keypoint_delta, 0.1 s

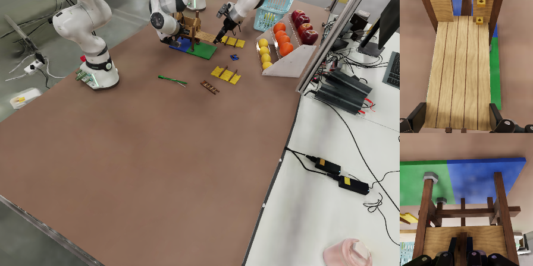R -52 726 1271, 32 56 76, -92 -1 39, 14. L 153 753 1252, -47 87 16, 36 3 93, 79. Camera 862, 5 82 58, 100 -6 0

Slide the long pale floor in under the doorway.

R500500500500500500500500500 L480502504493494494500498517
